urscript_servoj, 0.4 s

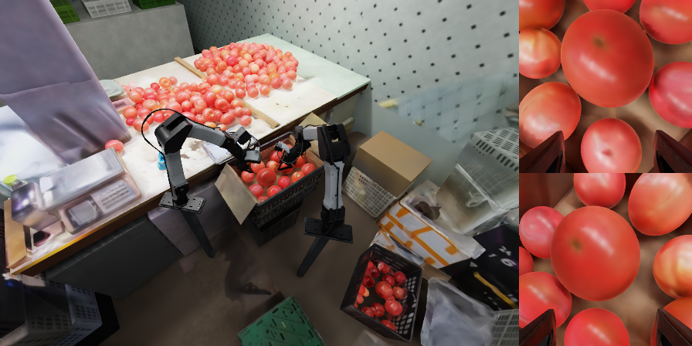R joints 24 121 81 -49 -40 -61, 309 -89 38, -25 59 -77, 96 1 -30, 66. L joints -41 99 55 -20 17 48, 258 58 49, 13 -50 -86, -99 0 -15, 59. Camera -435 -122 891, 61 12 -78, 20 -98 0
servoj([0.4243, 2.1130, 1.4135, -0.8512, -0.6963, -1.0575]) # right
rq_move(82) # right
servoj([-0.7101, 1.7249, 0.9576, -0.3448, 0.2995, 0.8291]) # left
rq_move(102) # left

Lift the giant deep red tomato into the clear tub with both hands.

servoj([0.4272, 2.1206, 1.3965, -0.8565, -0.7218, -1.0664]) # right
rq_move(83) # right
servoj([-0.7250, 1.7574, 0.9387, -0.2794, 0.2935, 0.8045]) # left
rq_move(103) # left
